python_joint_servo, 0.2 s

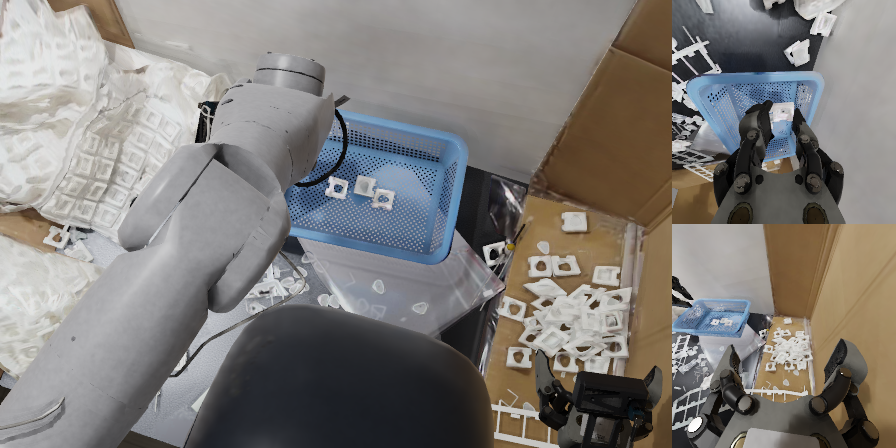R joints -127 -78 96 -136 -77 -6 15, 354 -238 221, 95 16 -25, 17 -99 -1, 121. L joints -23 -109 102 -66 150 28 2, 538 185 106, 21 5 -98, 96 15 22, 26. Camera 84 -18 1323, 28 9 -95, 31 -95 0
right.servo_j([-2.214, -1.367, 1.684, -2.367, -1.347, -0.097, 0.260])
right.gripper.move(0.121)
left.servo_j([-0.402, -1.896, 1.783, -1.156, 2.626, 0.483, 0.029])
left.gripper.move(0.026)

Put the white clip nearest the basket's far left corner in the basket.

left.servo_j([-0.287, -1.856, 1.696, -1.055, 2.633, 0.421, 0.099])
left.gripper.move(0.000)
